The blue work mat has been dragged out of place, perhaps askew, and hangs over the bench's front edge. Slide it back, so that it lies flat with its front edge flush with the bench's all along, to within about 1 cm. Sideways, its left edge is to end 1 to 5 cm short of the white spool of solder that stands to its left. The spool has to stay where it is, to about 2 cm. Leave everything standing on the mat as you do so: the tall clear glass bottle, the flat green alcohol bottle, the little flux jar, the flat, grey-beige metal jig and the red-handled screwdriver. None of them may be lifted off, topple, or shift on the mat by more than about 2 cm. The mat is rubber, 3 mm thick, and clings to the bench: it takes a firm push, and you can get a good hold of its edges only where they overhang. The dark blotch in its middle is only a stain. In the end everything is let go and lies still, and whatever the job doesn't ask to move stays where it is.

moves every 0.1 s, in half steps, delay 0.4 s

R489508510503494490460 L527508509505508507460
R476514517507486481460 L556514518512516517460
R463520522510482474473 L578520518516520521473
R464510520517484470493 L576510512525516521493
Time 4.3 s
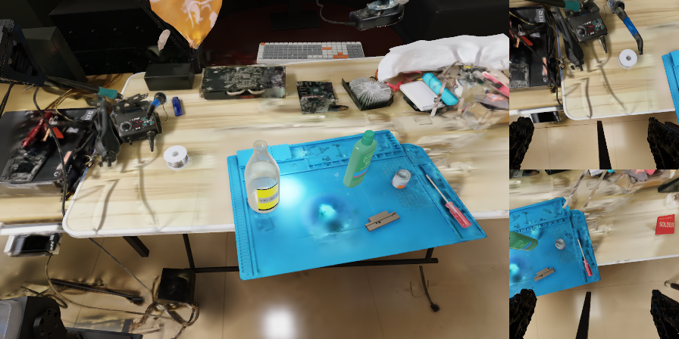C551 R592552316506587548599501486094 L417550335503589545599502489094

R465500521522486468500 L568502511530510521500
R482490518521494475500 L543494512526502515500
R482498518520494476500 L541500507527500513500
R479506516521494475500 L545510499526502515500
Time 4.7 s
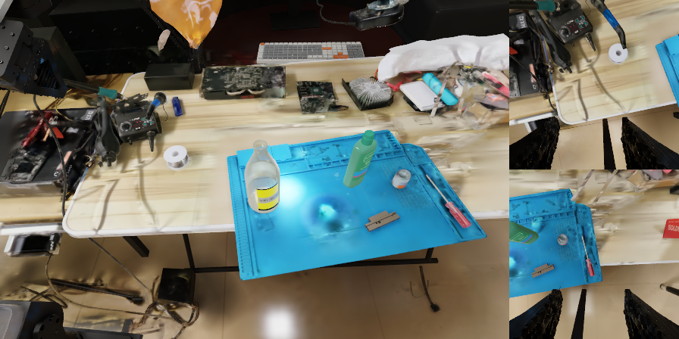C551 R586559318507588547600494497049 L431557335502589545596511473049

R466518515522490473500 L557520488527508518500
R481502513521496479500 L538502494526504510500
R482500514523496480500 L531504495529500509500
R479504512525496476500 L532510489530502512500
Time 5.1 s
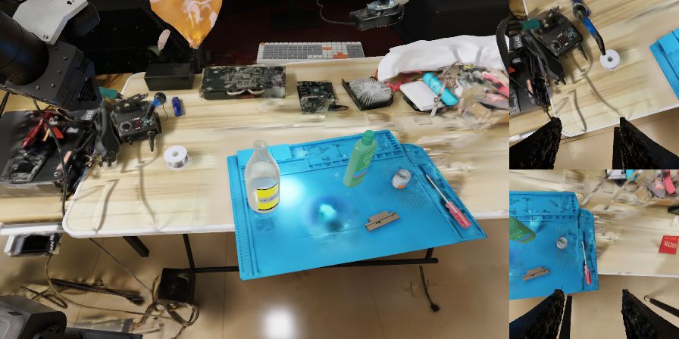C551 R580564319512585552598482506048 L440561334498586551592523467049

R465520508524490474500 L544522477529508514500
R463524502524490474500 L544526473528510516500
R467520504526490473500 L538526472531508515500
R471514504527492475500 L533522474531508513500
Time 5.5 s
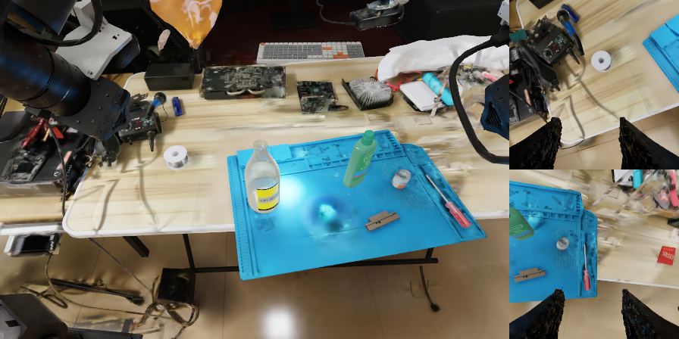C551 R575570319517581556595472513048 L449566330495581558585533460049

R470514501528492474500 L529524472531508513500
R470518497530492475500 L529524472533508514500
R471514495529492476500 L526522475531508510500
R473516491529492476500 L524526474530508512500
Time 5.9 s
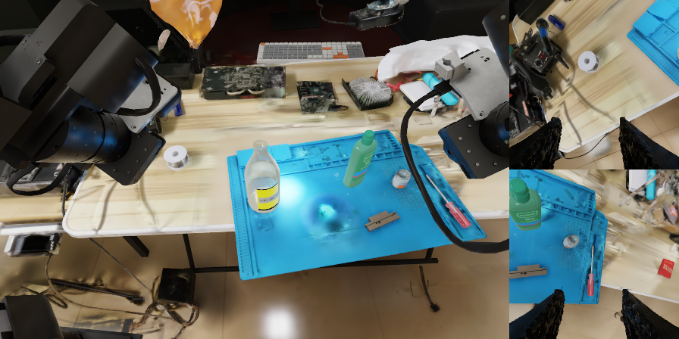C551 R567580317520577561588458524048 L458576322494576565574547452049

R472516489529492476500 L525530472531510513500
R477514489527494480500 L524528474529508514500
R479516483527494480500 L525534472528510516500
R478518481528494478500 L527536471528510516500
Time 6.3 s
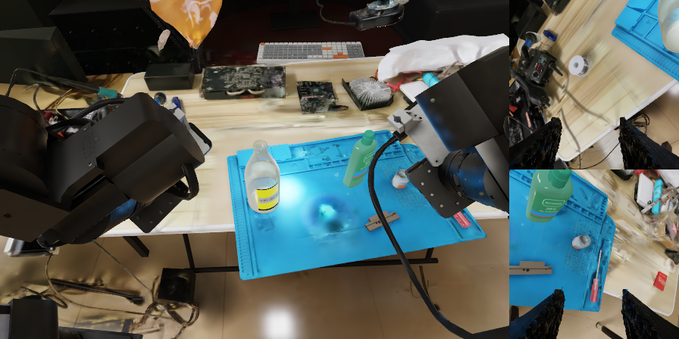C551 R560588314523570568577445531048 L464583315495568573564558450049

R480518481526494479500 L525534472527510513500
R482524478526494479500 L524536469526512515500
R484528474527492477500 L526536468529512514500
R485526475524492478500 L524532469527512513500
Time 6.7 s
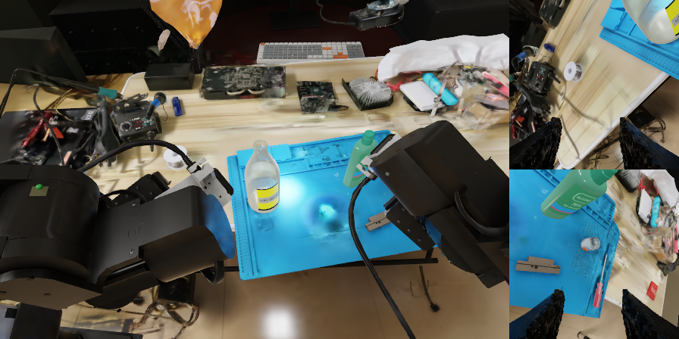C551 R555596309523562575566433535048 L470590308497560580550570449049

R487526472524492478500 L525536467526514515500
R488526470526492479500 L525536466529516514500
R491526469525492481500 L525532467527516513500
R495530469526490479500 L526536468526518515500
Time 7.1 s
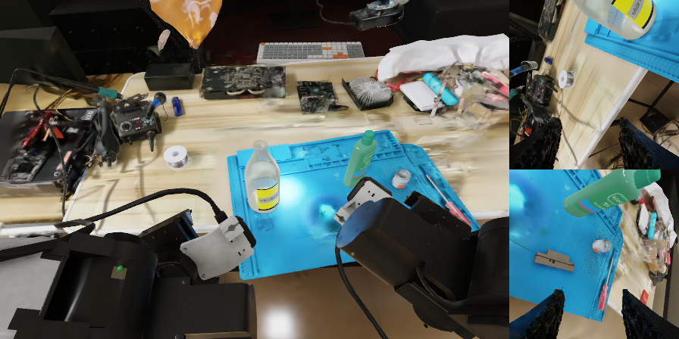C551 R551604304523555580551423538048 L475599301500553585537579451049

R496530467527490480500 L531534468526518515500
R498524472525490481500 L530530470524518514500
R501528476525488481500 L541532471526520515500
R504526482526486479500 L547530472525522512500
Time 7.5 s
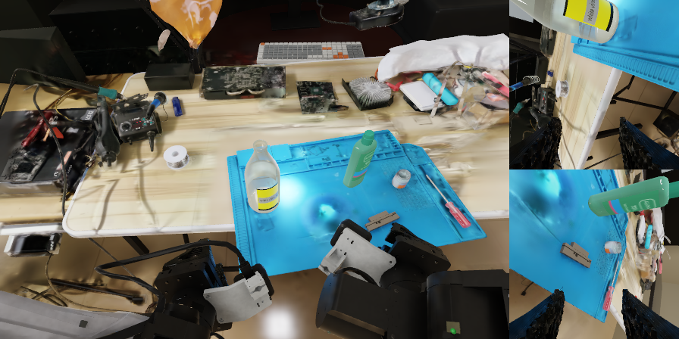C551 R548611298522548585538415538048 L480608294504545589523586455049

R505524485524486478500 L544526477523520511500
R499520493521486484500 L539524483522520510500
R496514500520486490500 L536518491520518510500
R494514504519486489500 L533518491519518511500
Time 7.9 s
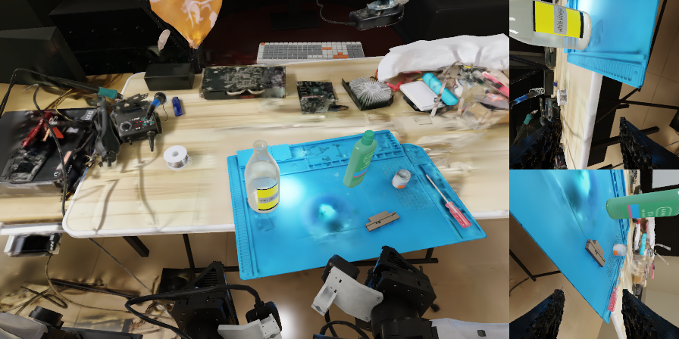C551 R547620293520539590523409535048 L484617289508538592508592462049

R495510502517486488500 L530514492518516513500
R494502504515488492500 L526506492515514510500
R494498504512490493500 L522504495514512509500
R497498505512492493500 L519502498512510508500
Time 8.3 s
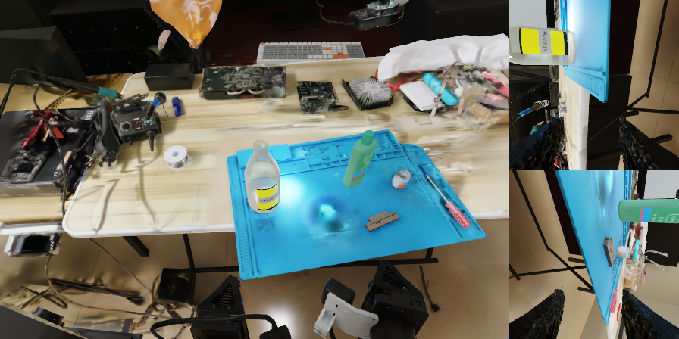C551 R548626291518534592513406531048 L488623286513533594501594467049

R500500504512492488500 L516506499512508508500
R500500504511492487500 L514506498512508508500
R500500504511490487500 L513508500512508508500
R497496505511490490500 L512502499512508508500
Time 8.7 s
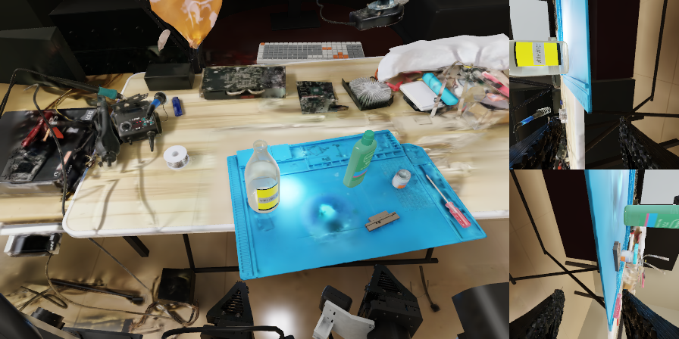C551 R547629291516532594513405530048 L490626285516531594497595469049

R500492504510492489500 L511498501513506506500
R501486503510492489500 L509492500511506505500
R501484503510494489500 L509490500511506505500
R503484504511494487500 L506490501511506505500
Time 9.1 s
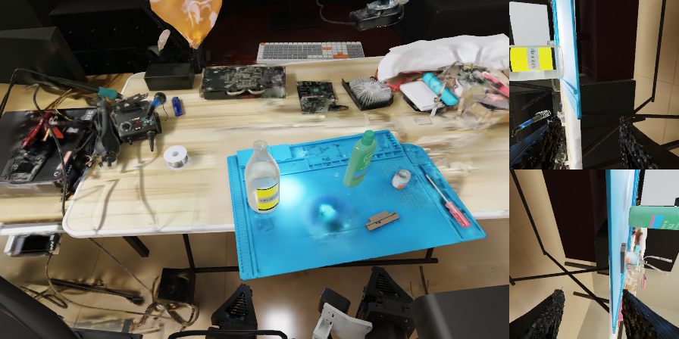C551 R547632292515531594511405529048 L491629285517530594496595470049

R503482504511494487500 L504488500510504507500
R504484502508494488500 L504490502508504506500
R504488502506496492500 L499492502506502505500
R504492500503498493500 L494494504505502507500
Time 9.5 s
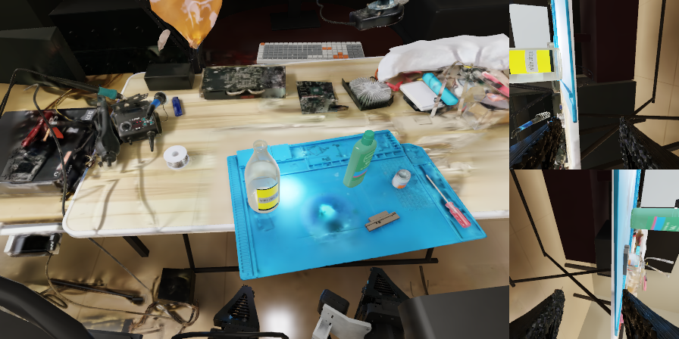C551 R546632292514530594511405529048 L492629285518529594495596471049

R506496501501500494500 L492496503504500506500
R506498501 L493500501502500505500
L495500502
hold
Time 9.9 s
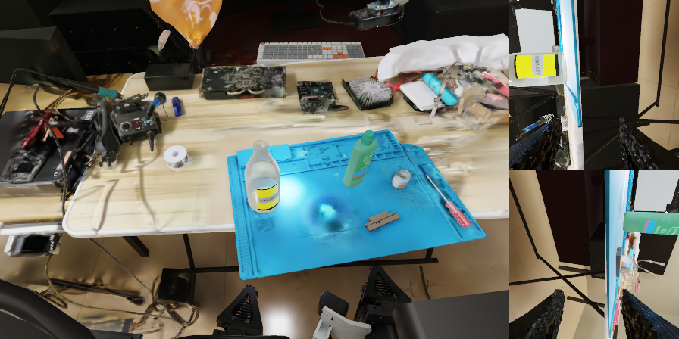C551 R546630292513526596508404525048 L493628285519527594495596474049

hold
hold
R504498520 L502502519
R506496538 L506502538
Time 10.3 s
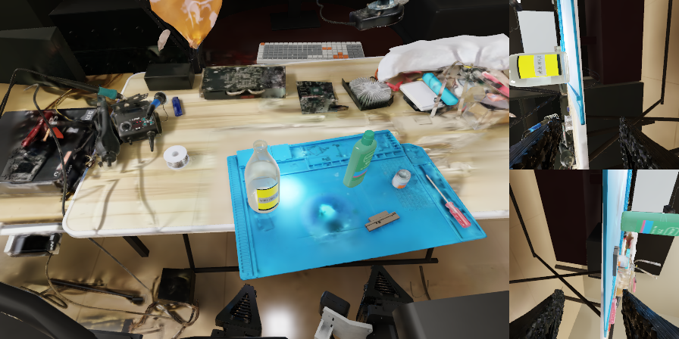C551 R547630292513526596506403525048 L493628285519526595492597475049

R503496550499502506495 L510502549497500496495
R484494557501498512495 L523494553496500489495
R460494550503494517494 L542486538495502482494
R451490545505492522494 L547484527496504480494
R456490532506494520494 L544482515498504481494
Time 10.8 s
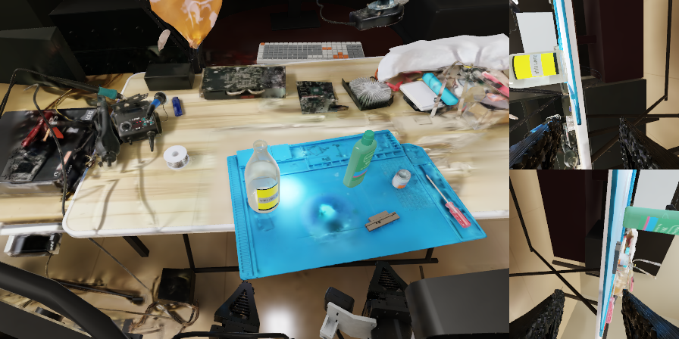C551 R553630296517527595499404528046 L489630290516526595485596476047

R461492521504494520494 L535482506498502481494
R463494513504494520494 L530480501499502479494
R471496510502496519494 L523480502499500479494
R479500507500498518494 L521480501498500481494
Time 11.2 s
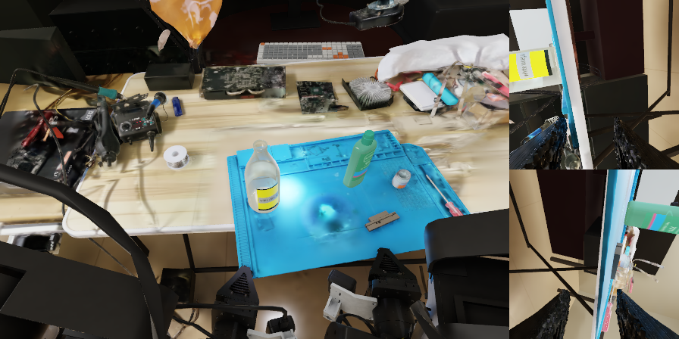C551 R553630301517527595497404527038 L491631295516527595484595475038

R479498507500498518494 L517482502498498481494
R484500506499500515494 L514482502497498483494
R487500505500500513494 L510488503498498486494
R492500503500500509494 L505494503498498490494
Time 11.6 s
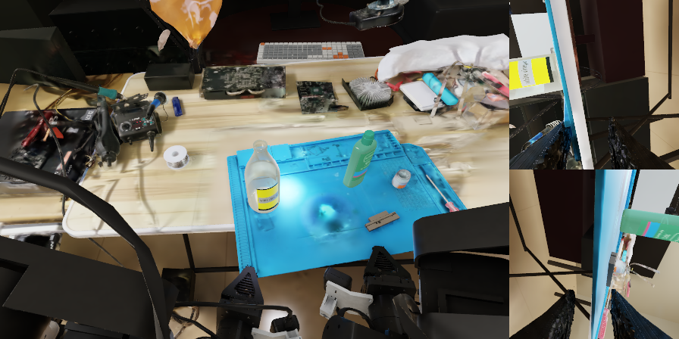C551 R550629302515526596499403526028 L493630295518527595485596476029

R493498501501500507494 L502500501500500496494
R496498500502500505494 L500500500501500498494
R497498501501500503494 L500502500500500500494
R497498501501500503494 L500502500499500502494
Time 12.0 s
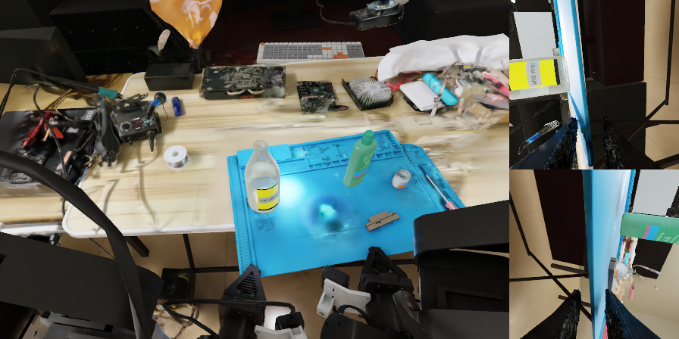C551 R549630303513527595503404527020 L494628295519527594491596475021

R500500500501500503495 L500502500499500502495
R500500500500500500495 L500502500499500502495
R502500501500500500495 L500502500499500502495
R503502499498500499495 L500502500499500502495
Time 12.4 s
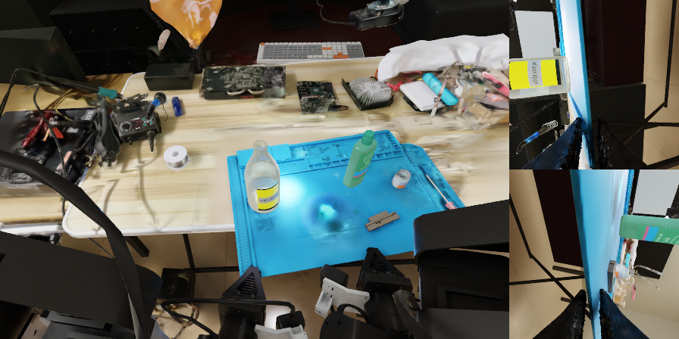C551 R548630303513527596504404526011 L495628296519526594492596475013

R501502498498500499495 L501504498497500501495
R501502498498500499495 L501508498495500502495
R503502499498500499507 L501516498490502502495
L502516496490502502495
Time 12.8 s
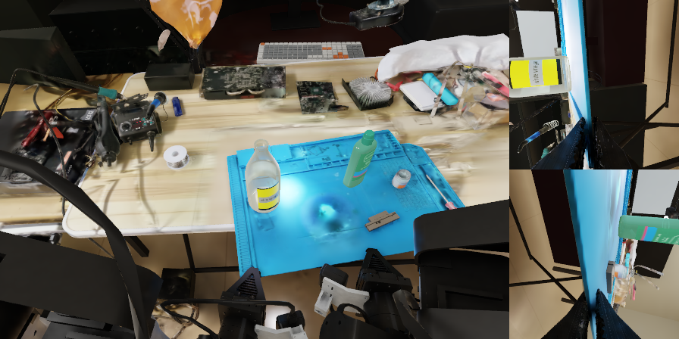C551 R548629303513526596505404526007 L495627296519524595493597477008

L501516498489502504495
R498498499 L496512498491500505507
R495492502 L493506501491500505500
R478492509 L476504508492500503500
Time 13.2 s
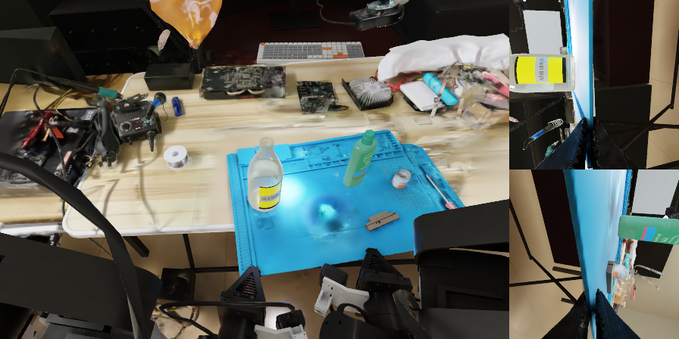C551 R548629303513526596505404526007 L495626296519522596493597479006

R461492517 L456506517492498503500
R444494524 L440508524494498504500
R437494530502498501500 L434508526
R444494529 L443506521498498504500
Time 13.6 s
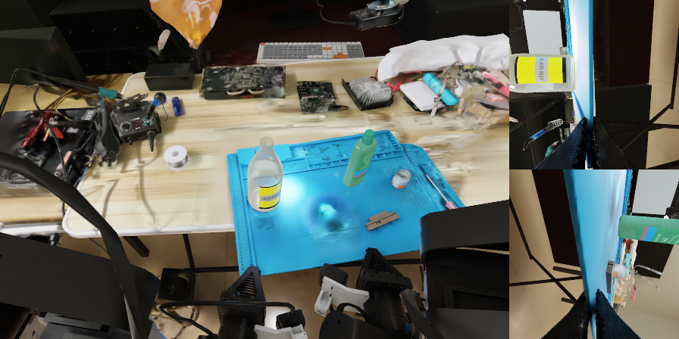C551 R548629303513527595505404526007 L494626296519523595493597477007

R457496526 L455506520
R465498523 L464504518500498504500
R466496524 L466504519
R470496521502500501500 L470502517
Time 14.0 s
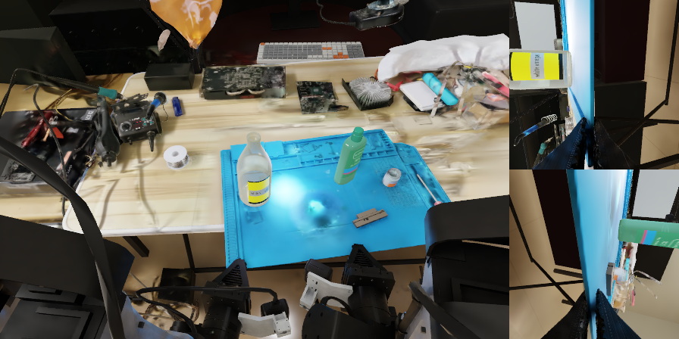C551 R540629306512528595505404527008 L486626300518526595495596474007

R473496520 L471502515
R473496520 L473502514
R473498520 L471502515504496506500
R473498520 L471502515504496506500
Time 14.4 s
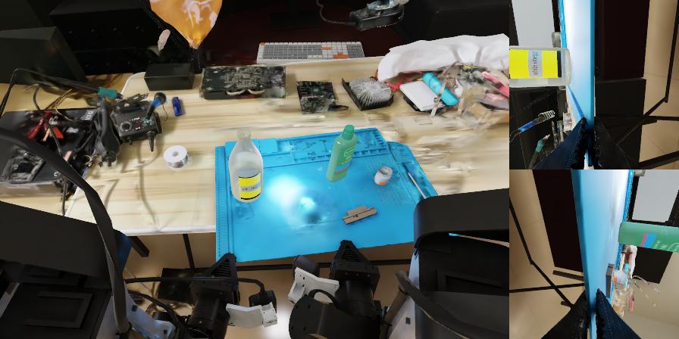C551 R537629308512528595504404527007 L483627303517527595495596473008

R475498519 L474502512505496504500
R477498516 L476502508505496504500
R480498515 L480504506505496504507
R482498514 L481504502505496503500
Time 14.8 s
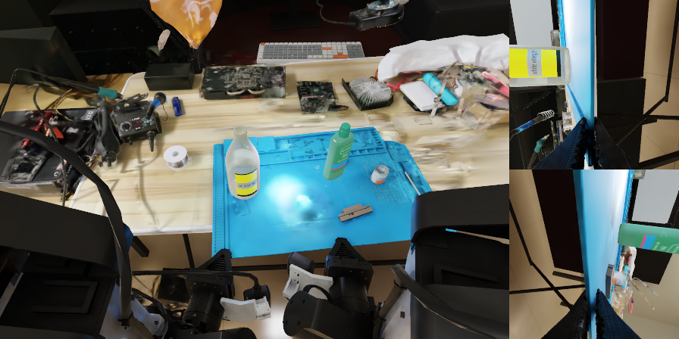C551 R535629309512528595504404527007 L481627305517528594495596472008

R482498514 L481504502505496503500
R482498514 L481504502505496503500
R482498514 L483502503505496504500
R482498514 L483500503505496504500
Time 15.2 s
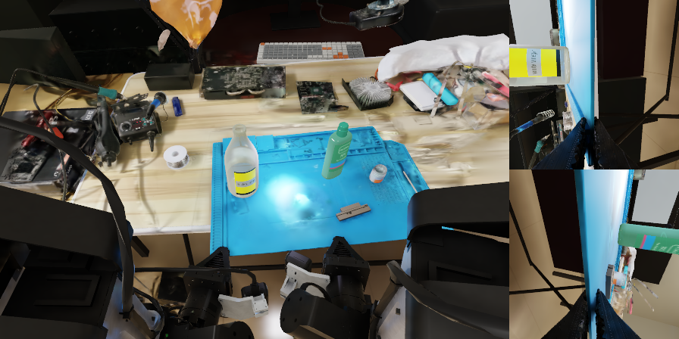C551 R534629309512528595504404527007 L481626305517528594494596472008

R483496512 L483500503504496506500
R483496512 L483500503504496506500
R476496517 L477500511504496506500
R469496523 L471500519505496504500
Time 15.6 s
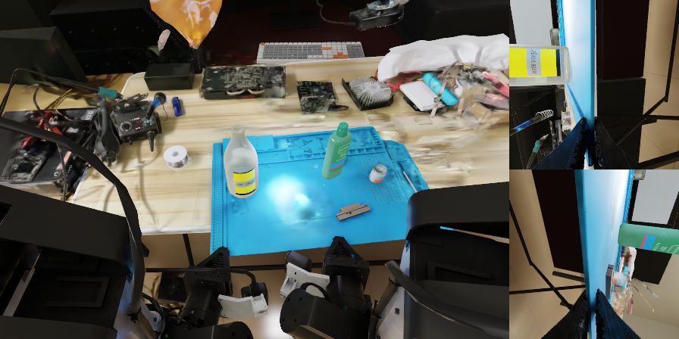C551 R534629309512528595503404527007 L480627305517528594496596472008

R462498528 L462500528504496506500
R464498529 L467498531502498505500
R472498526 L476498526501500507500
R480500524 L484498523501502507500
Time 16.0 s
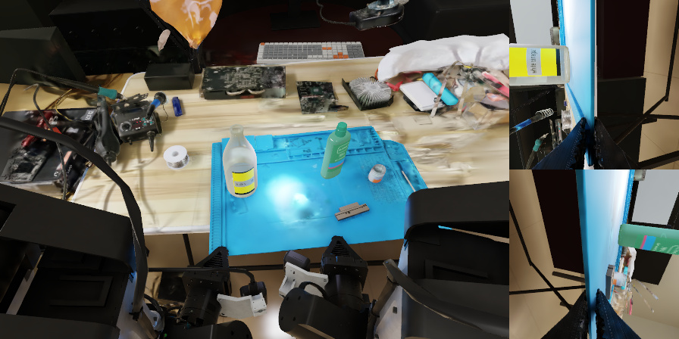C551 R533629310512528595503404528008 L479627306516527595496596473008

R483500521 L489500519501502507500
R486500520 L489500519501504507500
R486502520 L490500517501504507500
R488502516 L493500514501504507500
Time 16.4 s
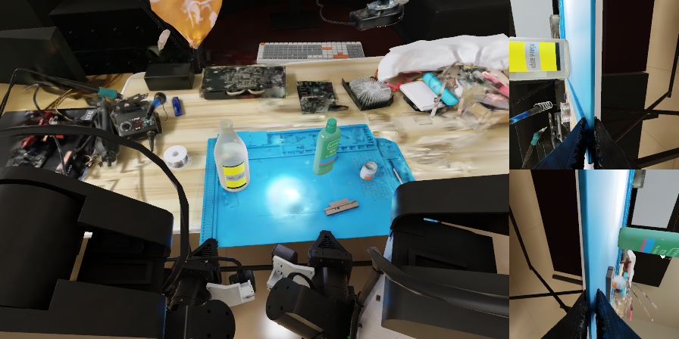C551 R528629313511528595503404527008 L474628311514527595497596473008

R490504517 L493500514501502507500
R490504517 L493502514501502507500
R490504515 L495504511501502507500
R491506514 L497504507501502507500
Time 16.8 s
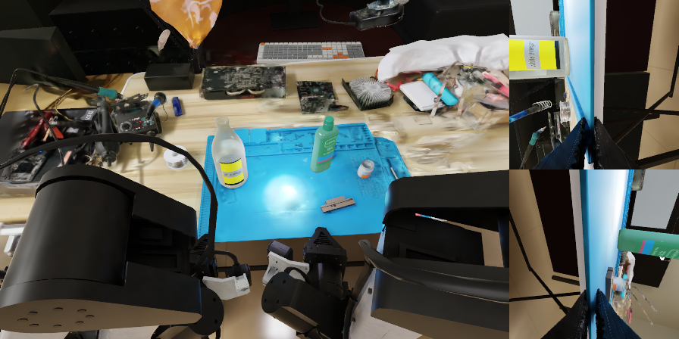C551 R527629315511527596504404527008 L472628313514526596498596474008

R495506511 L498504504501504507500
R495504511 L498504504501504507500
R495504511 L498504504501504507500
R495506511 L498504504501504507500
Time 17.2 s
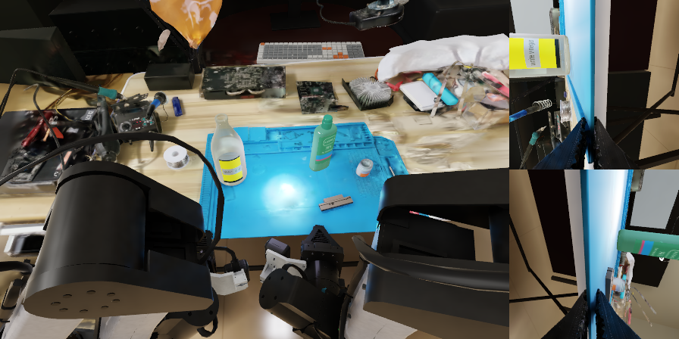C551 R526629315511527596504404526007 L471628315513526596498597474008

R495506511 L498504504499504506500
R495506511 L499504502499504506500
R496506509 L499504502500504504500
R496504509
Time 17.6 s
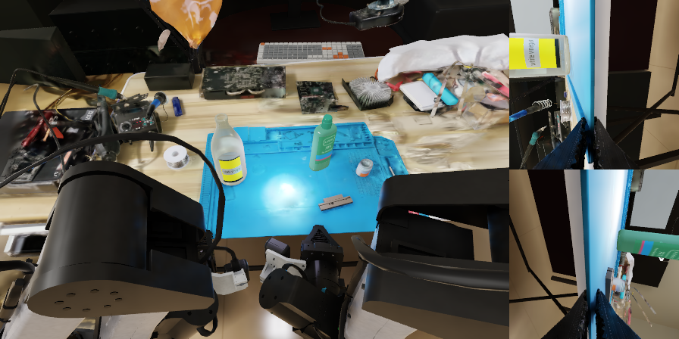C551 R526629316511527596504404526007 L471628315513526596497597474008

R497506507
R497506507
R497506507
R497506507
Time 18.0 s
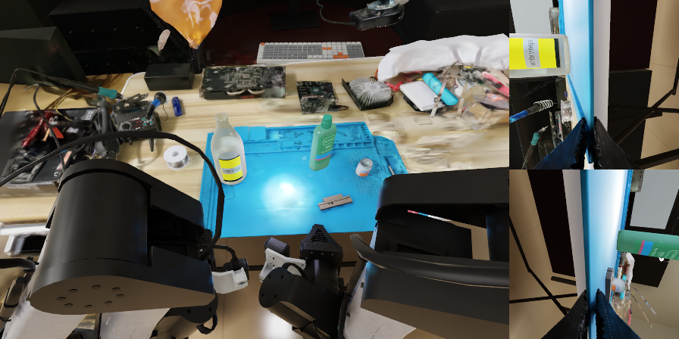C551 R526629316511527596504404526007 L471628315512526596496597474008

R497504507
R497506507
R497506507500498500514 L501502498499502502514
R497504507500498500513 L501502498499502502513
R496502505500498500508 L505500498500500496508
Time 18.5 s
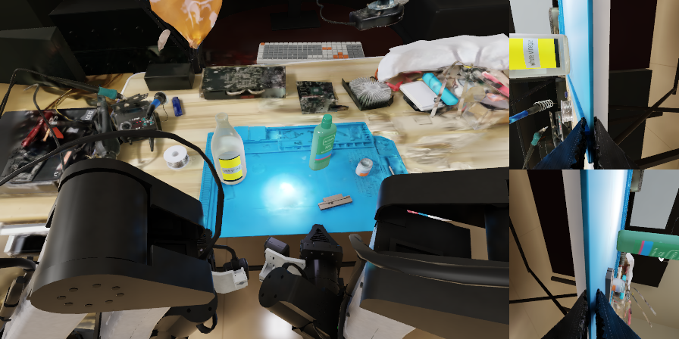C551 R526629316511526596504404526007 L471628316512526596496597474008

R491496500 L520492501502502487500
R492494498 L520492501501502485500
R492494498 L520492501502500486500
R518494482503494504500 L521492488502490486500
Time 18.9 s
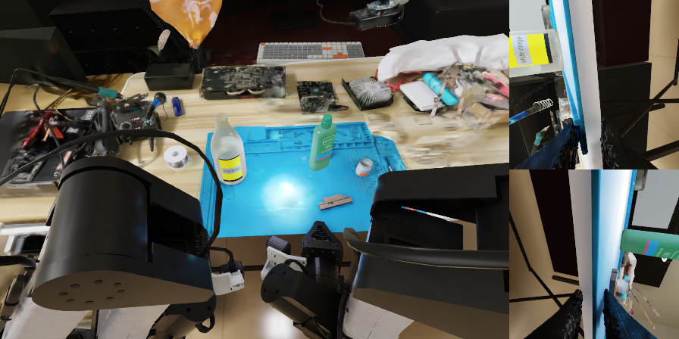C551 R527631317512528595504404528020 L468629315511528595488595473020

R544494468503490504500 L520492476502480487500
R565494458501488503500 L517492468502474492500
R573494460502490510500 L501496470502466492500
R564492469504492520500 L479506474503460499500
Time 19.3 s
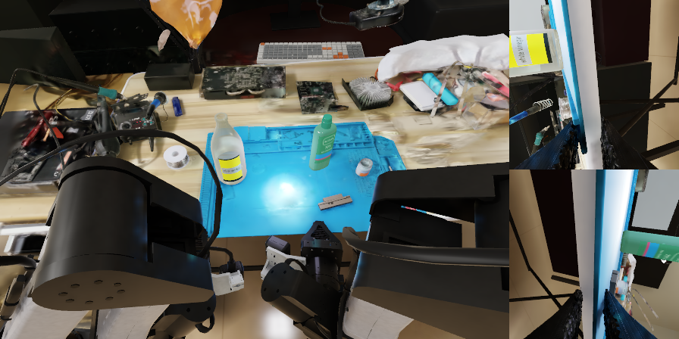C551 R526630317511528595503404527020 L469629315510528596490596473020

R554492475504494524500 L476502477505462498500
R531492486506508565500 L476492482506458452500
R511486496510522607500 L475492483504456409500
R504488502510536640500 L469494490506452376500
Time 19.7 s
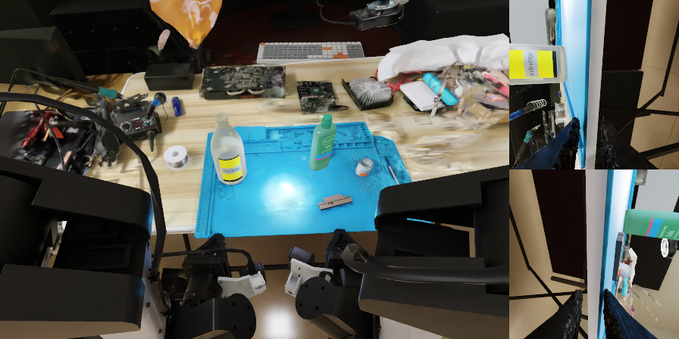C551 R538631311506528596504404527020 L477629311505529595504595470020

R506494501509542656500 L467494495510448356500
R512498508505536631500 L479492507511458372500
R514498518503530604500 L489492519510466396500
R516502526500520564500 L493492528508478433500
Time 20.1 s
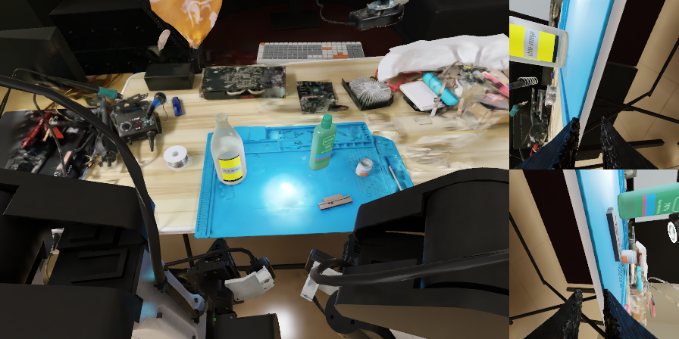C551 R539630310501525597540411523020 L477629310496529596538589474020

R512502526500510538500 L497492534507488459500
R507504521498504519500 L504488529507494477500
R507504521499502511500 L504490529504496487500
R509506522499502506500 L505490527503498495500
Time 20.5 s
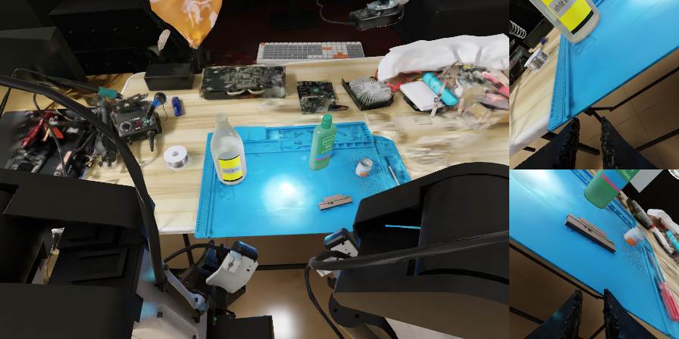C551 R539629312504524597583445510020 L474628311494530595580559487020

R507504521 L503490526
R507504519 L503492521
R507504519 L503494521
R507506519 L502494519
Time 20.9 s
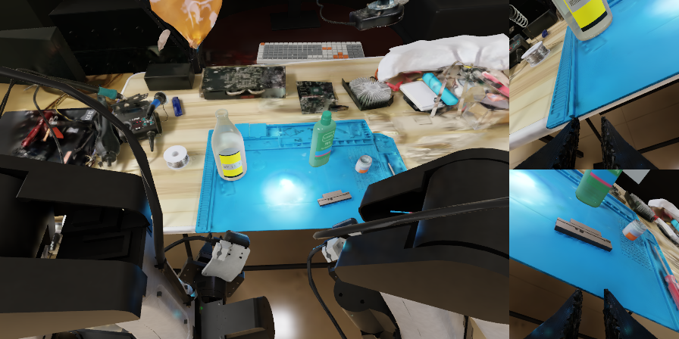C551 R539629315503525597587452509020 L474628315494529596585551490020

R506504514 L501494516
R507504512 L501494516503496495500
R507504512 L501494516503494495500
R507504512 L501494516503494493500
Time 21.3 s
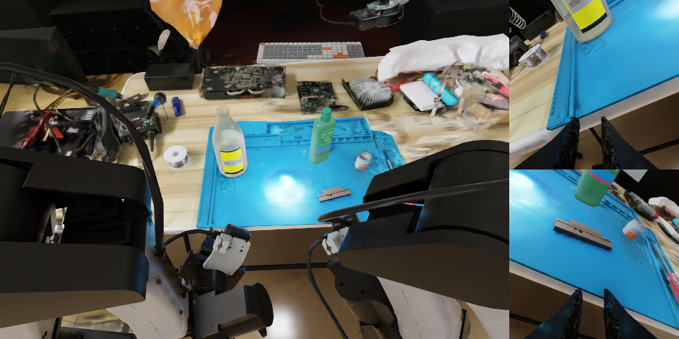C551 R539629317504525597587452509020 L475628316496529596584552488020

R507504512 L501494516503494493500
R507504512 L501494516503494493500
R507504512 L501494516503494493500
R507504512 L501494516503494493500
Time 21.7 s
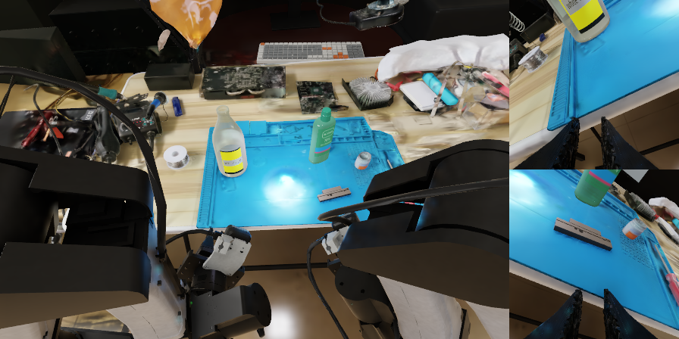C551 R539629317504525597587452509020 L475628316496529596584553487020

R507500490497502501510 L503494495503494493510
R508500469497502501510 L502492472503494490510
R509484444498504499540 L499476451503494495540
R512468428498504499540 L492458434504494500540
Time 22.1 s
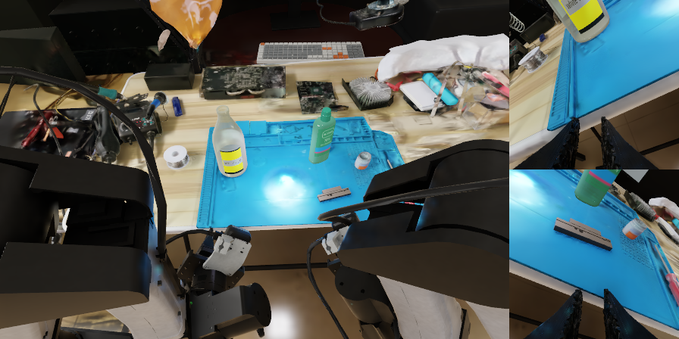C551 R539629317504525597587452509020 L475628316496529596583554487020

R521434433499508497540 L479418441507492503540
R539422446497512492528 L466390455510492507528
R553454463495516482517 L462400473511492510518
R560498473492514471505 L464422487509494509506
